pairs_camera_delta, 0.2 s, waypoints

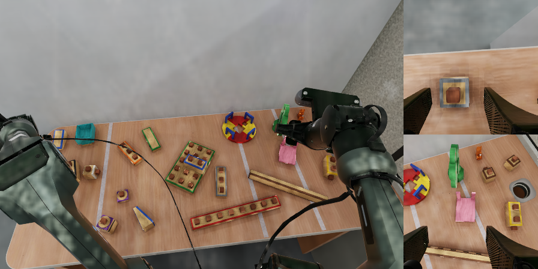R 252 9 563, 13 10 99, 97 20 -15, 60. L -473 115 700, -25 59 77, -6 -80 59, 55. Camera 657, 0 -60 -80

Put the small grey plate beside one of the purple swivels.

R: position x=+0 y=+0 z=+1 rotation rx=+0.1 ry=+0.0 rz=+0.2 grip=+1 | L: position x=+0 y=+8 z=+7 rotation rx=-0.1 ry=+0.2 rz=+0.0 grip=-43
